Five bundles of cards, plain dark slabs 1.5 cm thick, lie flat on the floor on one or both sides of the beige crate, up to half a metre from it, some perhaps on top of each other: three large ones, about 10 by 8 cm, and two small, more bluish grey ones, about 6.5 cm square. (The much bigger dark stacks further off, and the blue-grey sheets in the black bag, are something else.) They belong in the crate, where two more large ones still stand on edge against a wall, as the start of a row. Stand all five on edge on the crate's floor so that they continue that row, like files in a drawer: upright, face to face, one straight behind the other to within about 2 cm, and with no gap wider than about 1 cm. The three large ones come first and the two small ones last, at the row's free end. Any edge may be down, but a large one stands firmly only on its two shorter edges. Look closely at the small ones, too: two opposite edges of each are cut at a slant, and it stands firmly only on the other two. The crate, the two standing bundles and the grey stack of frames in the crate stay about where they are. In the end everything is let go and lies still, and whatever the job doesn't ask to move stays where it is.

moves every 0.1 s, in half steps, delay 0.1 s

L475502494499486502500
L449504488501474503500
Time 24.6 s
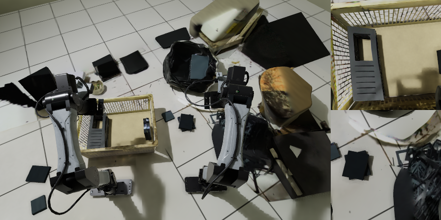C557 R553665367498586551600499506098 L416668358498588547600500504098

L415506477503454505500
L390504469505438510500
L378508455508428513500
L375516443508424515500
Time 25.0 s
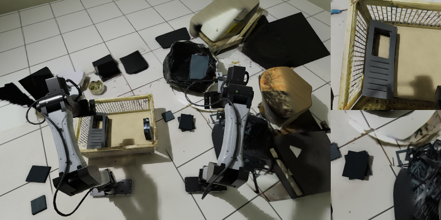C557 R553665367498586551600499506098 L403670355486588546596502527098

L380530428506422514500
L385540421506420514500
L393550409506418514500
L400556401506418514500
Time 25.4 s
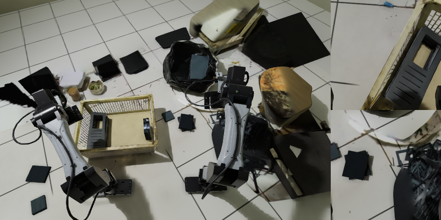C557 R553665367498586551600499506098 L382678343459584536574507567098

L410562389507418517500
L418568381507418517500
L434574372507418519500
L446576367507420519500
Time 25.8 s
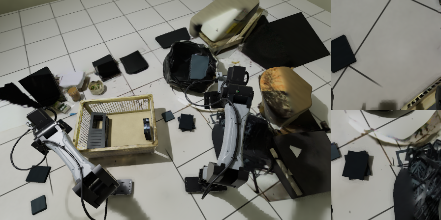C557 R553665367498586551600499506098 L367691326441578518539508592098

L462576362508420521500
L471574361507420523500
L476550377510428528500
L477528396511434531500
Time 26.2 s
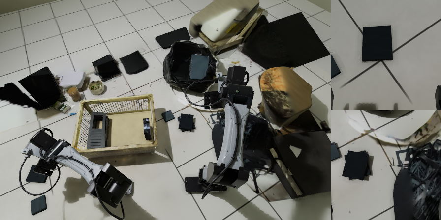C557 R553665367498586551600499506098 L362703308430571498503506600098

L483506434507456523500
L494498460505472512500
L497492478502486507500
L496492486500490506500
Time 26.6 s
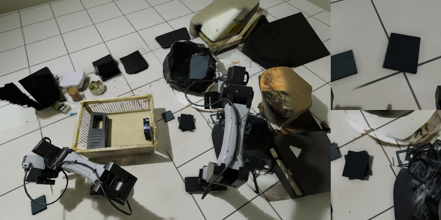C557 R553665367498586551600499506098 L360706299425565485482501598098

L497492489500492506500
L497492491500494506500
L498494493
L499496496
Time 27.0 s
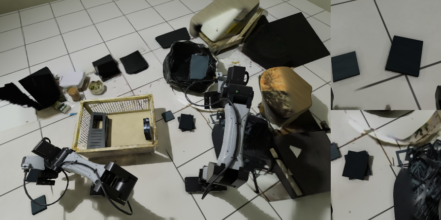C557 R553665367498586551600499506098 L359705298424563484479501598098

hold
hold
hold
hold
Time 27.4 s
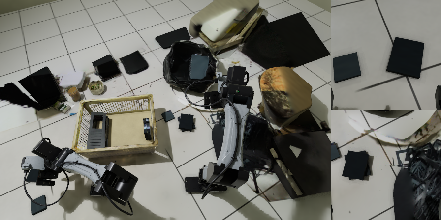C557 R553665367498586551600499506098 L360705297424563483479501598098

hold
L480532502497502491500
L462566507495504482500
L438610516495514475500
L426642527497524472500
L427652531497534476500
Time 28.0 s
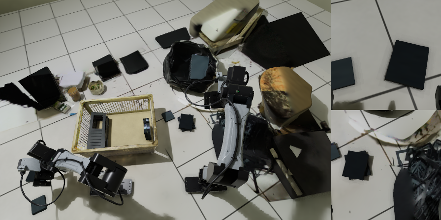C557 R553665367498586551600499506098 L348717298427566482478503598098

L428650534500542481500
L450630537501544490500
L468612542502544494500
L478570541501536503500
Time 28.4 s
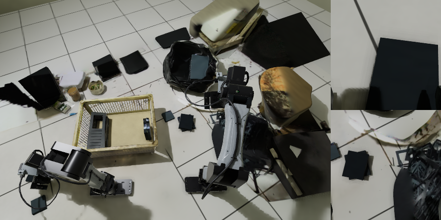C557 R553665367498586551600499506098 L336737301425566494493501600098

L478540535501528509500
L496532524500520500500
L509532518498514493500
L506520514500510494500
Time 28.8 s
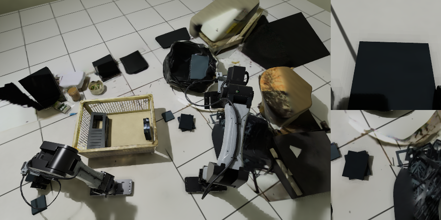C557 R553665367498586551600499506098 L332740304421561499500500600098

L505514512499510496500
L505514512499510496500
L505514512499508496500
L503512509499506496500
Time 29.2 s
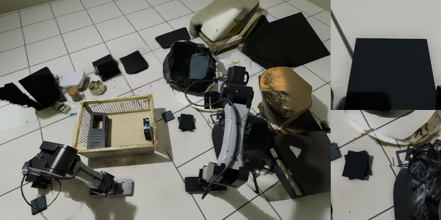C557 R553665367498586551600499506098 L333742304422562501502501600098

L502506507
L500504506
L500504506
L501504504
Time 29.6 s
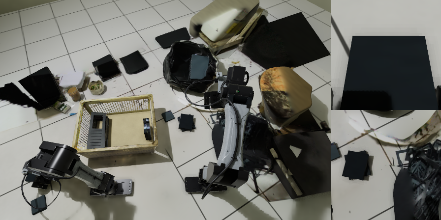C557 R553665367498586551600499506098 L333742305422563502503501600098

L501504504
L499504504
L499504502
R480530510491498501500 L497498501
R462560521484496505500 L498492499499500502500
R439600533475502507500 L498492499500500500466
R428622540471510505500 L501494498500500500466
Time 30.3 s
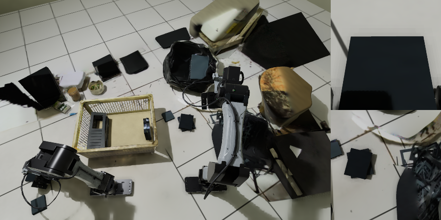C557 R549670369496588547600500509098 L333742305422563502504501600089

R420630533472520503500 L501494498500500500484
R423630526475528500500 L503496499500500500485
R424628509480532496500 L496474501501500504485
R425628499483534493500 L491454501502500507490
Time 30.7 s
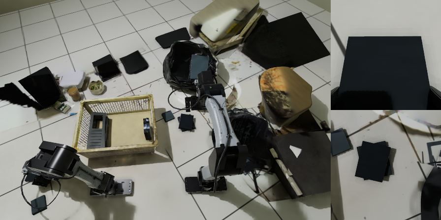C557 R531694376496594533600502507098 L333742305422563503504501600080

R441608494490536493500 L475386511505500516490
R458586495496538492500 L455322521508502528490
R484544503504538495500 L445294560517506526490
R499516510509534499500 L445296600524514518490
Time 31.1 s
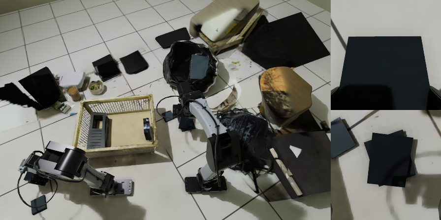C557 R521710375503596529600499494098 L332729307424565505507501600080

R507502511507524498500 L475326631531518502490
R507502504504516499500 L497346640538516493490
R504504501503508499500 L521342639543512491490
R502504501501506498500 L534334635546510487490
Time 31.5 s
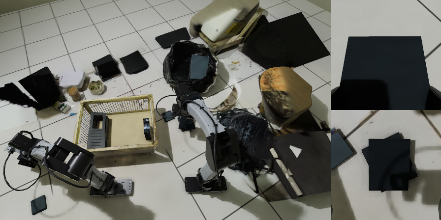C557 R522710377505595532599499486098 L332714326434573519519491598080

R503504499 L558340626545506483490
L575344621544506481490
L599360611540504473490
L611370605538504468490
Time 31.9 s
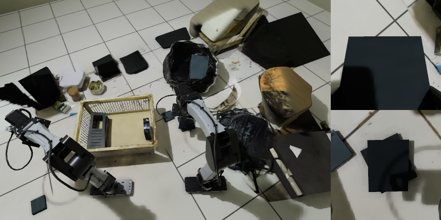C557 R522710377506594532599499484098 L347696348455581536524472593080

L627388595533502462490
L635406589530502457490
L646430581524500451490
L652446576517498447490
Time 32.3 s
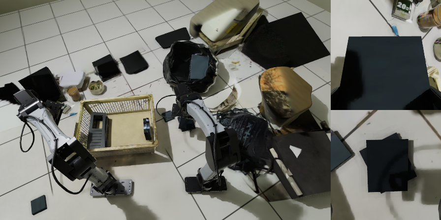C557 R522710377507594532599499483098 L371684362480587546521458588080

L660460564508498442490
L664468557502496440490
L667480543496492440490
L670488533489490438490
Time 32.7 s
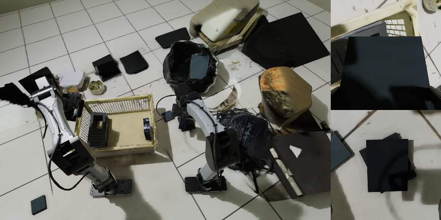C557 R522710377507594532599499483098 L396684369508590542514457589080

L671504517478488438490
L670518506471488440490
L660546486463486446490
L653576463451484449490
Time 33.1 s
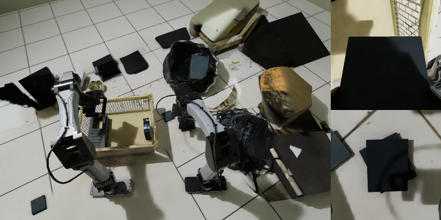C557 R522710377507595532599499483098 L427689372539588526503470595080

L634598450449482456490
L620606446453482462490
L597586460465480470490
L580560473475480473490
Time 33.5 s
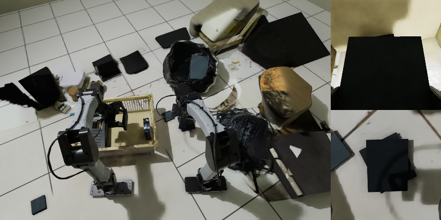C557 R522710377507595532599499483098 L447709364555583506497495600080

L548522488487482483490
L526502491489486488490
L511492497496488494490
L509492499499492496490
